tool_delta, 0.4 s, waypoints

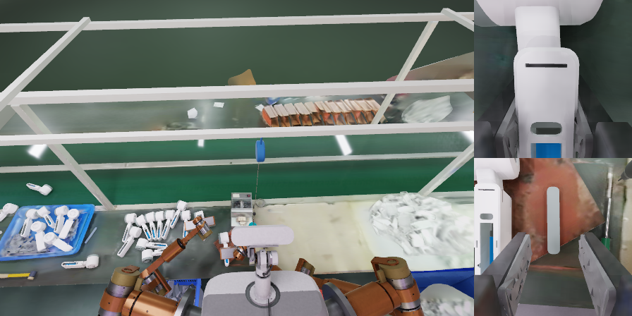R -15 1173 394, -4 92 38, 99 0 11, 25. L -218 1260 559, -8 94 32, 98 1 22, 18. Camera 1297, -1 76 65, 100 1 0

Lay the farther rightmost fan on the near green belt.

R500500500500500500499 L551504449499500500488
